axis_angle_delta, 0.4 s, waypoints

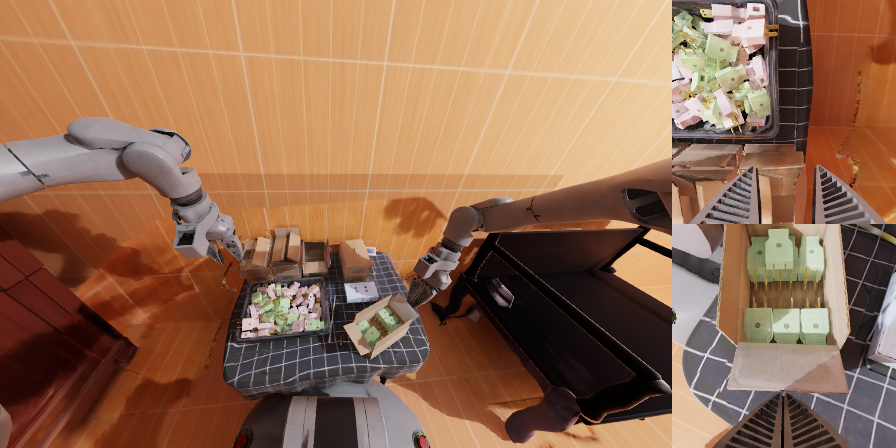R 438 -257 64, -18 29 -94, 87 50 -1, 0. L 471 329 227, 26 0 -97, -15 99 -4, 46. Base. Camera 39 23 649, 83 -2 -55, 0 -100 4

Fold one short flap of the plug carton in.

right position: -0.5 0.7 0.7; rotation: -0.67 0.16 0.72 0.2
left position: 0.0 0.0 0.0; gripper: 4.6
base: 0.0 0.0 0.0
